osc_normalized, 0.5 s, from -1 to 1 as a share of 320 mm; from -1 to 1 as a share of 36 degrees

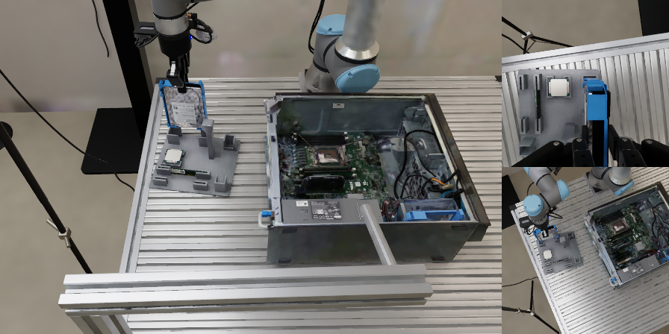R 224 -433 219, -1 2 -100, -99 16 1, 26. Camera 1114 -287 954, -64 2 -77, 3 100 0

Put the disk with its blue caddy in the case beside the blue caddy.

[-0.002, 0.001, 0.089, 0.000, 0.000, 0.000, 0.99]
